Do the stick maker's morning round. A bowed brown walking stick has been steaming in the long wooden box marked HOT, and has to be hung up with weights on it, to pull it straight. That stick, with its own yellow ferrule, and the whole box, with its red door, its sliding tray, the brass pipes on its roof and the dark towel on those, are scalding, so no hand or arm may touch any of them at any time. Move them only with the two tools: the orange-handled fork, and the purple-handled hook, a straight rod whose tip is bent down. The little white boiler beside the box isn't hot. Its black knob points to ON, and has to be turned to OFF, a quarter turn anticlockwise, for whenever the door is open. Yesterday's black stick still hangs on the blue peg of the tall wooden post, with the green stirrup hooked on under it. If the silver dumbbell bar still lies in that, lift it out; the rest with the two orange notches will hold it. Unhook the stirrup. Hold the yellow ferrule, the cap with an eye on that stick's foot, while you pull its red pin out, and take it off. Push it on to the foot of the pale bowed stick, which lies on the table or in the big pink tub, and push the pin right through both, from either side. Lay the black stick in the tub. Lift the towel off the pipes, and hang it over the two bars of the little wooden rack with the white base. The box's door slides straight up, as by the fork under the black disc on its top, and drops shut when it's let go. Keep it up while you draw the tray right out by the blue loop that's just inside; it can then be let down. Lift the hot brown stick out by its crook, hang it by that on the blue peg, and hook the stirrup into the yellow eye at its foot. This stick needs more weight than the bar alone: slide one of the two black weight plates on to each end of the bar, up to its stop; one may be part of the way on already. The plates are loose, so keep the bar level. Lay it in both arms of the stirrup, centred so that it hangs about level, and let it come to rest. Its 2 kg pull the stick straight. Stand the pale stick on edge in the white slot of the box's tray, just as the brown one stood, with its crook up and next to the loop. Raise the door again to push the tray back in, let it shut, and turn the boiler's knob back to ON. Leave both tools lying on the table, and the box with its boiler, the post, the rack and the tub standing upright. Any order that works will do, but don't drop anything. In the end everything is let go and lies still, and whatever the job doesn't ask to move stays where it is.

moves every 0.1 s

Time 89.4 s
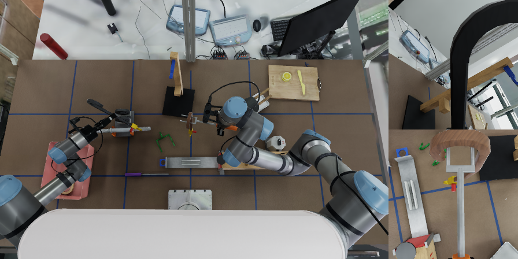C576 R531772321491600504525498597020 L402777337566529569555419482014

R466480488500533500490
R463481490500532500490
R461482491500532500490
R457482492500532500490
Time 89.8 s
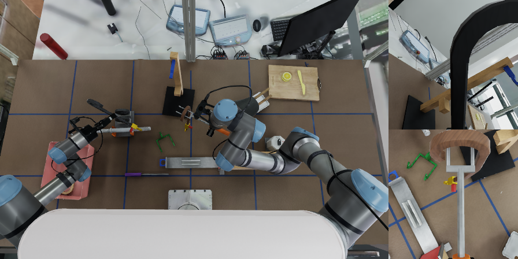C576 R522767319493600507550498586020 L402777337566529569555419482014

R455483493500532500490
R452483493500533500490
R451483494500533500490
R450483495500533500490
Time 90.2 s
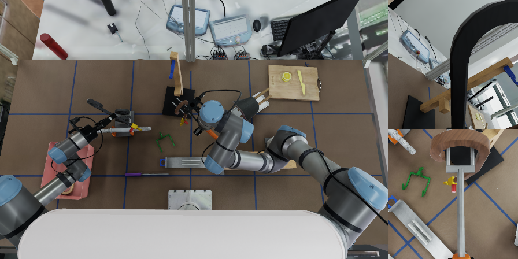C576 R511764318495600508572498570020 L402777337566529569555419482014

R450483495500533500490
R449483498500533500490
R448484500500532500490
R446484504500532500490
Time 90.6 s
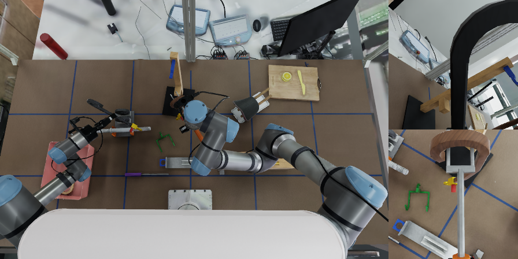C576 R499760318498600509588498547020 L402777337566529569555419482014

R444485507500532500490
R443485510500533500490
R442485511500533500490
R441485512500533500490
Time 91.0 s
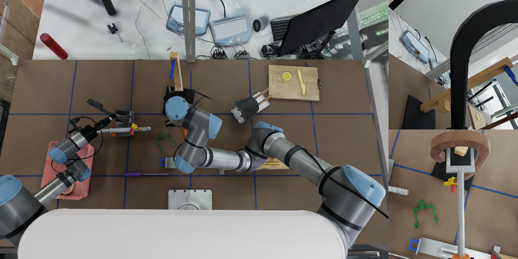C576 R486756320501600509598497521020 L402777337566529569555419482014

R441485513500532500490
R446486512500529500490
R450487511500527500490
R461490508500521500490
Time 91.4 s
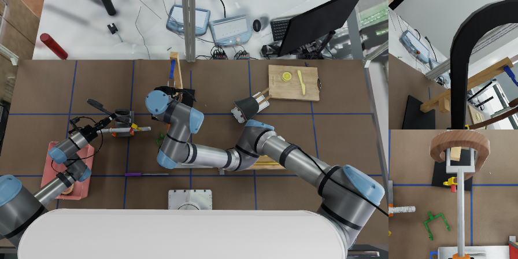C576 R473753324503600509600497496020 L402777337566529569555419482014

R470492506500516500490
R480495503500510500490
R488496501501506500490
R493498499501503500490
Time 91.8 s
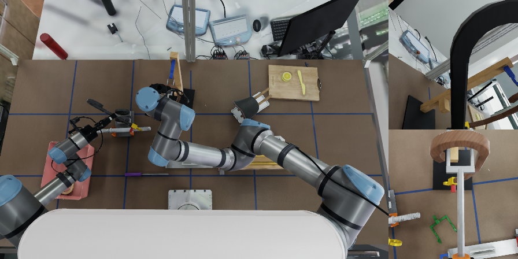C576 R468752325505600509599497486020 L402777337566529569555419482014

R496498498
R497498498
R497499498
R498499498
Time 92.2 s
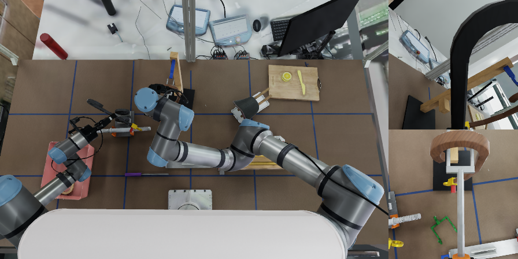C576 R467752325505599509599497485020 L402777337566529569555419482014

R499499499
hold
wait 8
R501500504
R501500508502500500490
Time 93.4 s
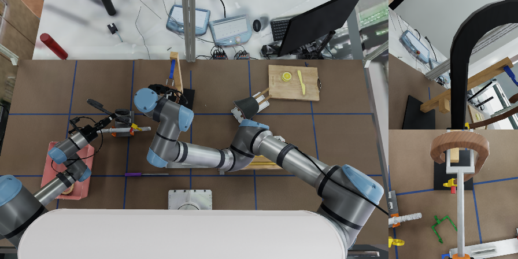C576 R467752325504599509599497485020 L402777337566529569555419482014

R503499518505500500490
R504499527507500500490
R506500536507500499490
R507501542506500499490
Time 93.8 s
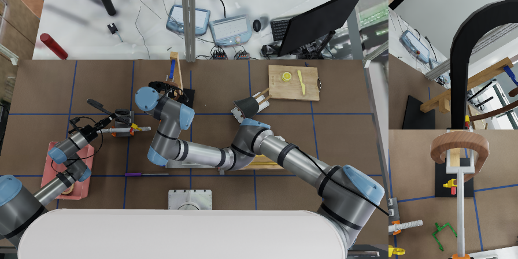C576 R468751330504599514599498485020 L402777337566529569555419482014

R507501542504500499490
R507501540
R505502532
R504503524
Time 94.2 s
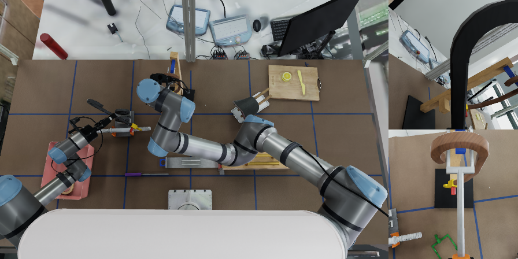C576 R469751339505599516599498485020 L402777337566529569555419482014

R503507515
R502511509
R501516506
R501520504
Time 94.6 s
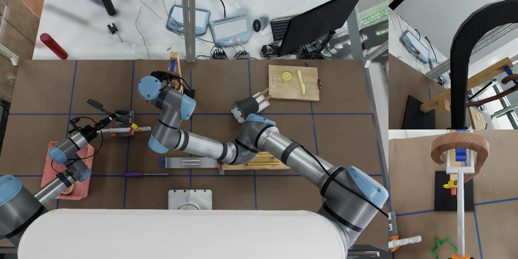C576 R469752342505599517599498485020 L402777337566529569555419482014

R501521502
R500522500
R500519497
R499515496
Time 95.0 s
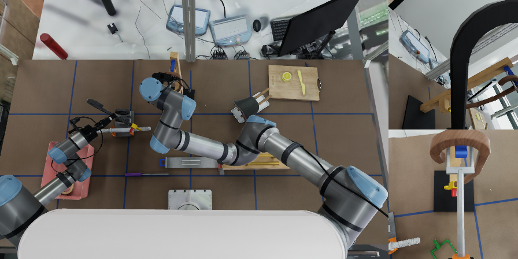C576 R470757342505598517599498485020 L402777337566529569555419482014

R498510486
R496506477
R495504462
R493503449
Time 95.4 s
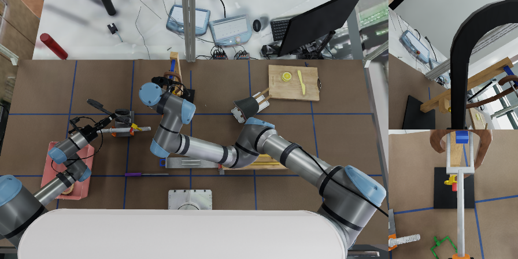C576 R469759338505598517599498485020 L402777337566529569555419482014

R494503451
R495503456
R496503469
R498503480
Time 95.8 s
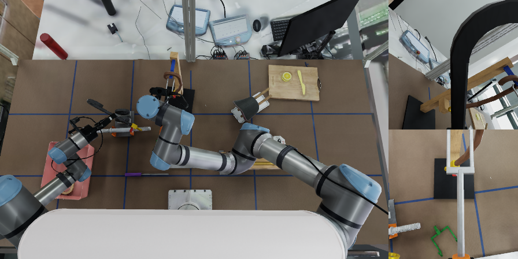C576 R467759327505598517599498485020 L402777337566529569555419482014

R499502489
R500502494
R500502497
R500502498
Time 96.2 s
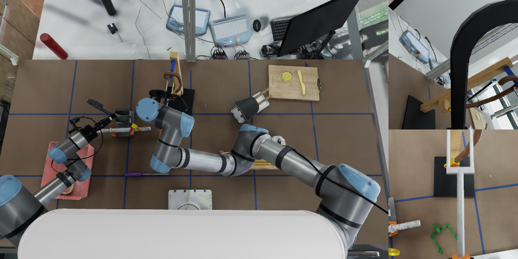C576 R467759325505598517599498485020 L402777337566529569555419482014

R500502499
hold
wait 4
R506501500
R512501499500498500490
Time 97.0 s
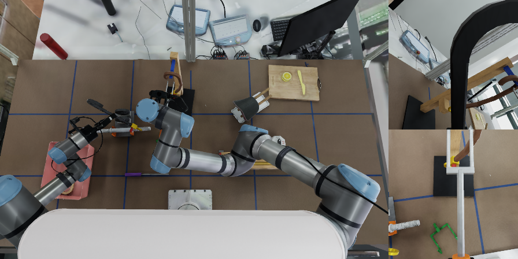C576 R467759325505598517599497485020 L402777337566529569555419482014

R530503496500494500490
R546504494500491500490
R568505493500487500490
R585507491500484500490
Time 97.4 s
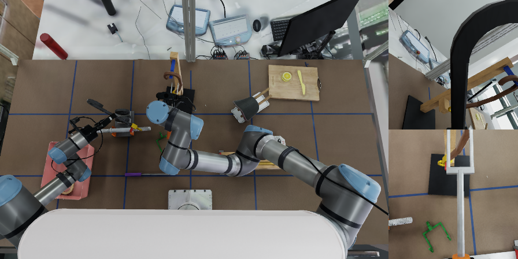C576 R477761323504599517600497492020 L402777337566529569555419482014

R598508489500482500490
R606509488500480500490
R610510487500479500490
R612510486499479500490
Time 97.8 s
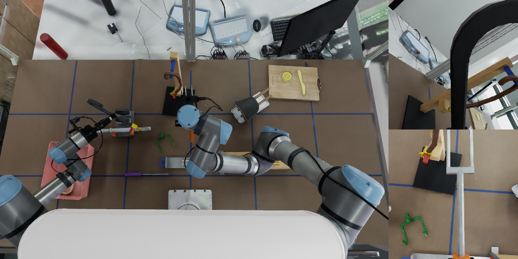C576 R501764320501599517600497508020 L402777337566529569555419482014

R612511482499478500490
R611512479499478500490
R607516470500478500490
R604520462500478500490
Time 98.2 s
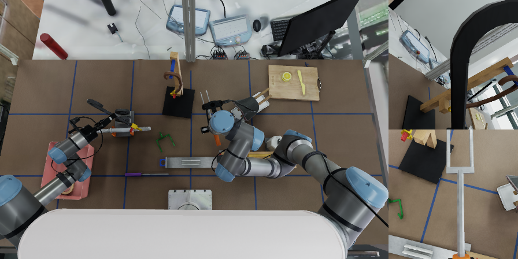C576 R528767315499599516596497526020 L402777337566529569555419482014

R595525450500479500490
R587530440500479500490
R575535429500481500490
R564539420500482500490
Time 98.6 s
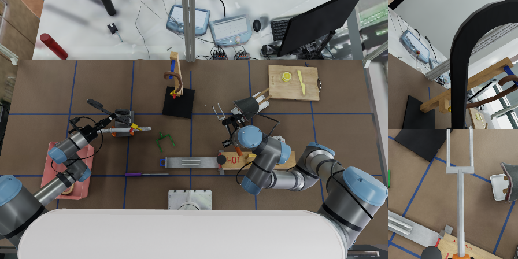C576 R549775301496599515591497542020 L402777337566529569555419482014

R552541413500483501490
R542543408500485501490
R534544405500486501490
R529544403500487501490
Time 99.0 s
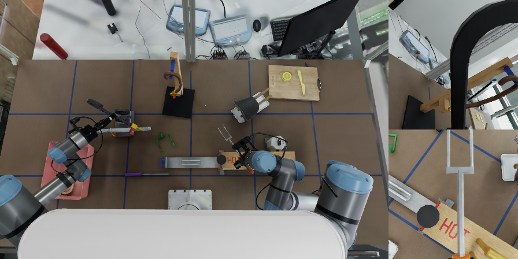C576 R561787279494599515584497554020 L402777337566529569555419482014

R526544402500487501490
R524544402500487501490
R523545402500487501490
R523545402500487501490
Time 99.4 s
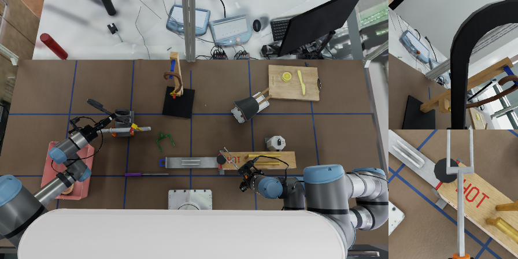C576 R567799255493599514578497563020 L402777337566529569555419482014

R522551406499488501490
R521557410499489501490
R518570422499490500490
R516582433500492500490
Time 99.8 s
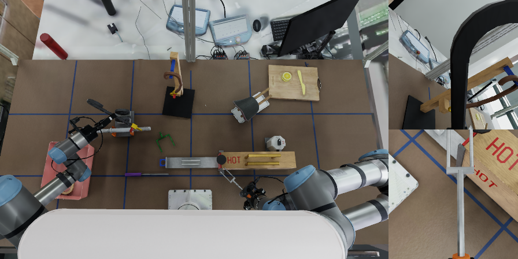C576 R571813234491599512571498570020 L402777337566529569555419482014

R512593452500494500490
R509602468500496500490
R505606481
R502607491
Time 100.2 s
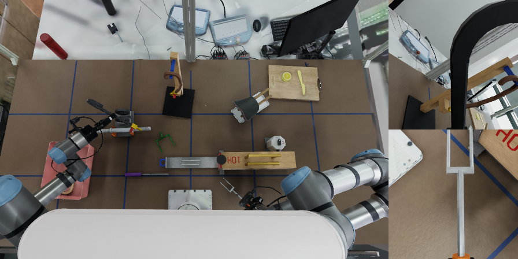C576 R574836224491599512568498573020 L402777337566529569555419482014

R500596497
R499585500
R498564501
R498548501
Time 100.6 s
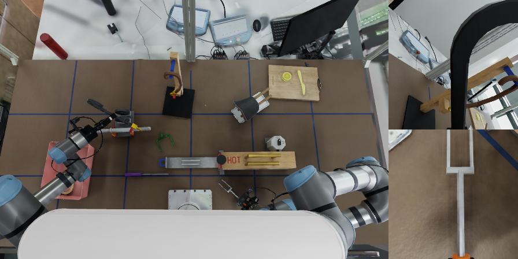C576 R574857223491599512568498573020 L402777337566529569555419482014

R498530501
R499518501
R499509501500500501525
R499504501500500501525
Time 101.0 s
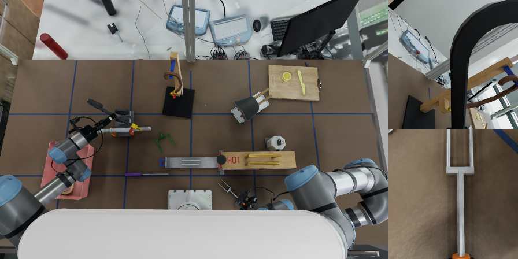C576 R574863223491599512568498573020 L402777337566529569555419482014

R499502501500500501525
R498501501500500500525
R499500501500500500523
R499500500500500500507
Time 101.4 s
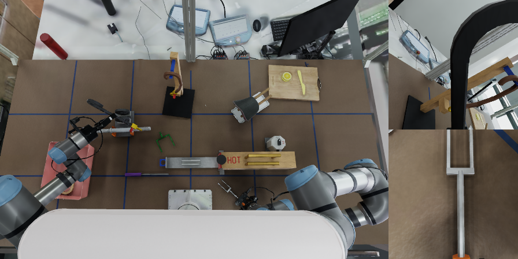C576 R574863224490599512568498573045 L402777337566529569555419482014

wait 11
R500493501
R500486501
R500466501
R501449501
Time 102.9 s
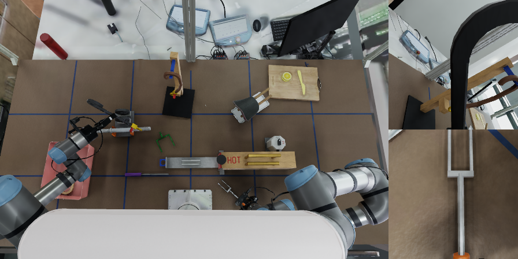C576 R573861224490599512568498573044 L402777337566529569555419482014

R499426502501500501500
R497409504
R487400513505499506500
R477396522508498511500
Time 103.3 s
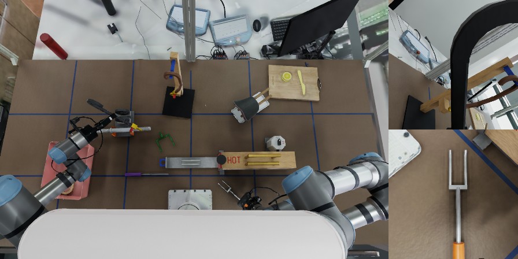C576 R572840225488598513568498573044 L402777337566529569555419482014

R463401536514497518500
R451407546518497524500
R440416555521496529500
R433422561523495533500
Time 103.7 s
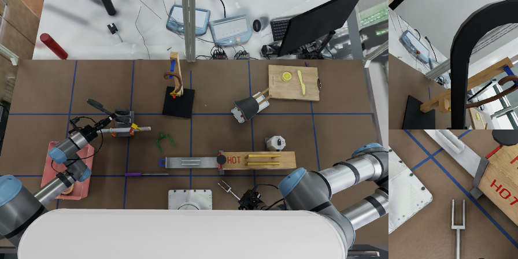C576 R561817235470592526566501575044 L402777337566529569555419482014

R430426565525495535500
R429428568526495536500
R430430570527496536500
R430431571527496537500
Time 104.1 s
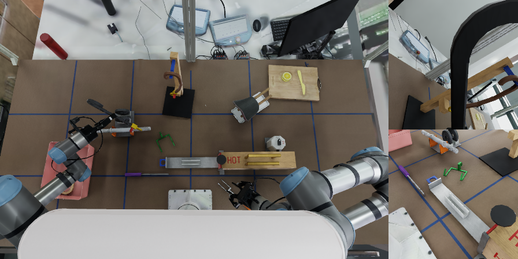C576 R546802248446575539562504579044 L402777337566529569555419482014

R430431571528496537500 L506498499499500499490
R429430571528496537500 L512496498498501497490
R428429571528495537500 L529489496496502491490
R428428571528495537500 L546483493495504486490
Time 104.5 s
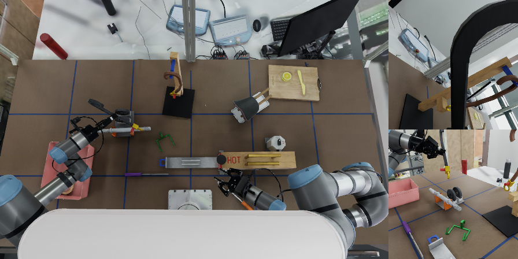C576 R526784267424541551557505582044 L404776337567529569553417483014

R427430570528495536500 L564475490493505480490
R427432570527495535500 L577470488492506476490
R427443571523496530492 L586465487491507473490
R427454571520496525492 L590463486490507472490
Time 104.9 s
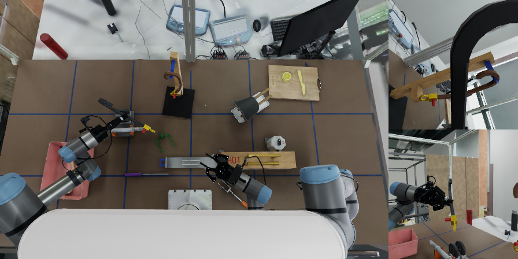C576 R509769283415506553553503585044 L421770334574520564536408487014

R430470569514497517484 L587464487491507472490
R434484566509498510484 L583466487491507474490
R446493555505499505485 L567472489493505479490
R458498544502500502489 L552479492494504483490
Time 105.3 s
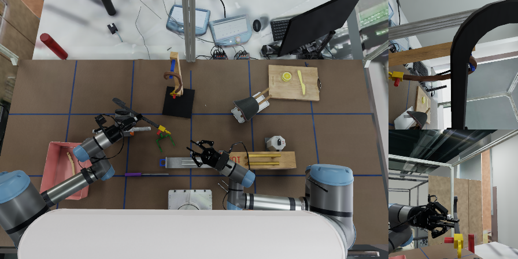C576 R493764299414492551551500586030 L441762331581508558515401493014

R472499529501500501493 L534487495496503489490
R483500518 L520492497497502493490
R491500510 L511496498499501496490
R496500506 L505498499
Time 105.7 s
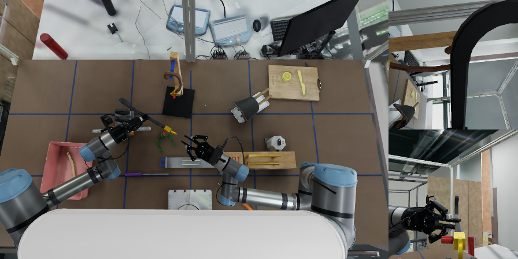C576 R488764304415491551551500586025 L447759330582504557508400495014

R498500504 L503499500
R499500503
hold
hold
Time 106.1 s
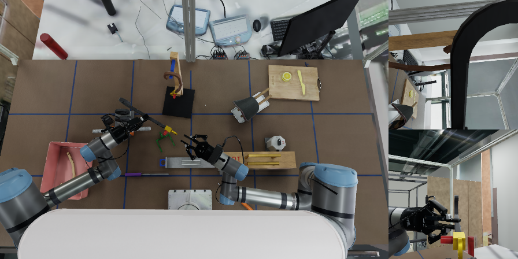C576 R488764305415491551551500586025 L448759330582503556507400495014

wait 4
R497500501501500501500
R493501504502500503500
R488501507502499504500
R483501511503499505500
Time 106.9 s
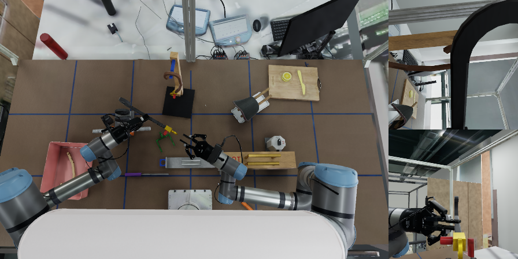C576 R486764306415489551551500586025 L448759330582503557507400495014

R481499512502499504500
R479498513502500503500
R479497513
R478497512
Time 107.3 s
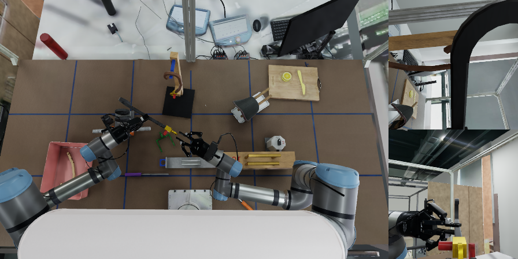C576 R481764309415486550551500586025 L448759330582503557507400495014

R480497511
R482497510
R487498508
R491498505
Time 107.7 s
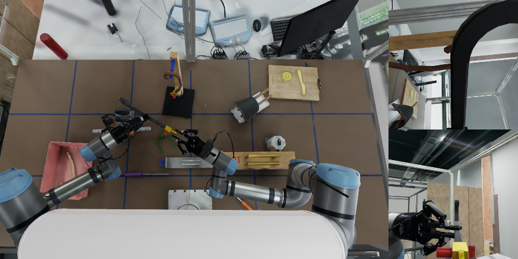C576 R477763311415486551551500586025 L448759330582503557507400495014

R495499503
R497499502
R499500501500500500474
R499500500500500500474
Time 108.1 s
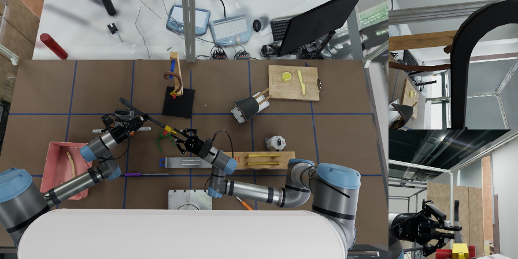C576 R476763312415486551551500586025 L448759330582503557507400495014

R500500500500500500474
hold
R500500500500500500482
R500500500500500500493
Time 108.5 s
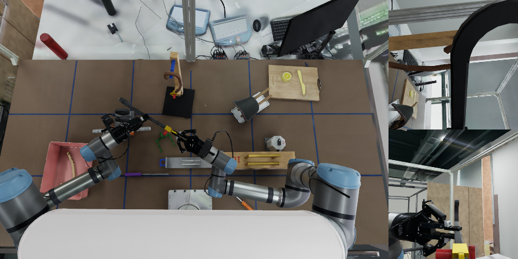C576 R476763312415486551551500586006 L448759330582503557507400495014

R500500500500500500493
R500500500500500500493 L500500500500500500518
L500500499500500500518
L499500500500500500518
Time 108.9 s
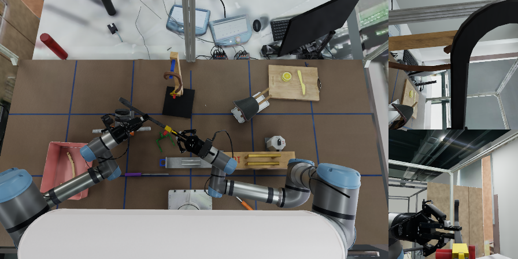C576 R476763312415486551551500586006 L448759330582503557507400495015

L499500500500500500518
L494500496500500500517
L489500492
L480499485500500501500
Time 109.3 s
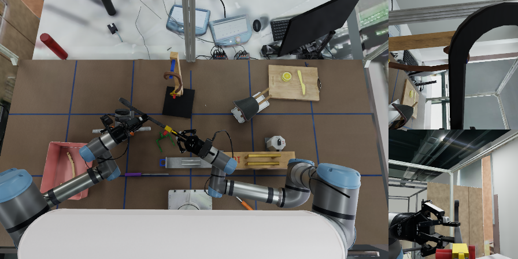C576 R476763312415486551551500586006 L446759329582503557507400495032

L473499479500500502500
L476498476502501507500
L481498475503502512500
L496497475507505523500
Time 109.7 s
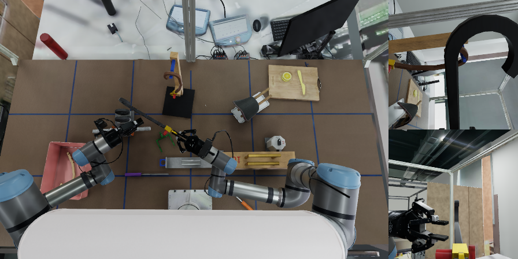C576 R476763312415486551551500586006 L441759324583506556512401493032

L509497475510507533500
L521495475513509542500
L528495474515511549500
L532494474516512553495
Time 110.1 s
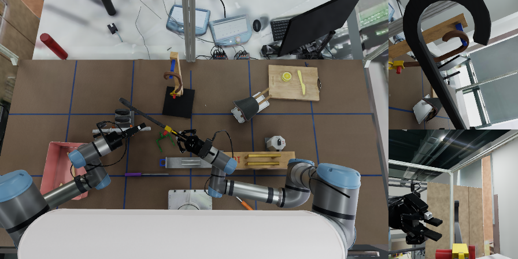C576 R476763312415486551551500586006 L445758318581527553542411482032

L533494473517512554495
L532493474517512553494
L531493474516512552490
L528493475515511550495
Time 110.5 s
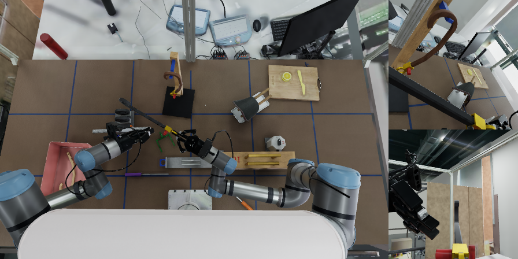C576 R476763312415486551551500586006 L454756313567553552573441465027

L526493476515511548500
L525493477514510546500
L524493478514510544500
L520494482511509537500
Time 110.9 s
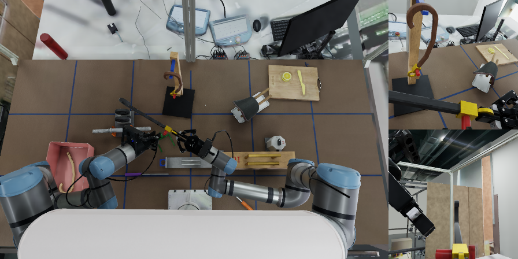C576 R476763312415486551551500586006 L460755307547569555586478454024

L516495485509507531500
L510496490506505521500
L506497494504503513500
L503498496502502507500
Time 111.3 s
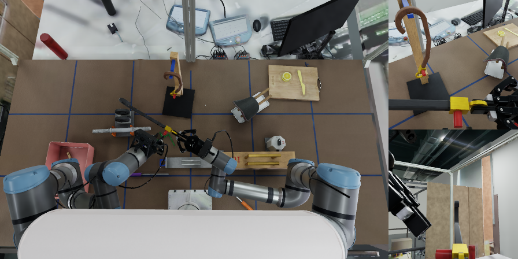C576 R476763312415486551551500586006 L463754305535574557586498449024

L501499498501501503500
hold
hold
hold
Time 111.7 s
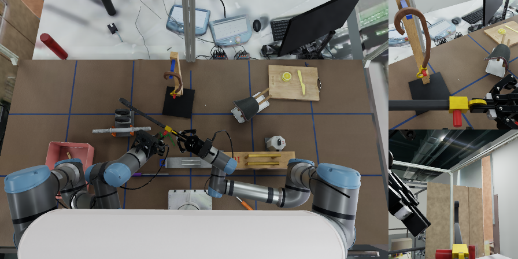C576 R476763312415486551551500586006 L463754304534574557586500448024

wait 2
L503504503
L505509506
L509518513
L512526519500501500500
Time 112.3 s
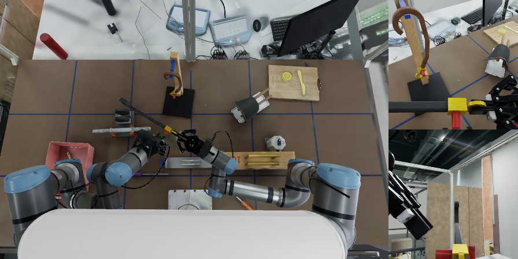C576 R476763312415486551551500586006 L465755305535574557586500448024

L511526519
L510524518
L506517513
L504511508
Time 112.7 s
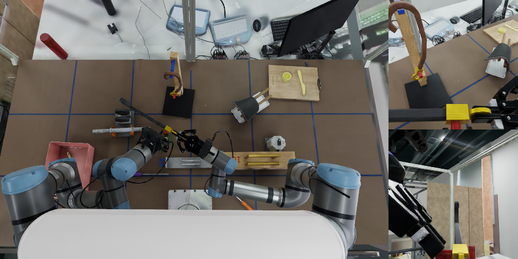C576 R476763312415486551551500586006 L467761309535574557585500448024

L502507505
L501504503
L500503502500500500476
L499502501500500500476
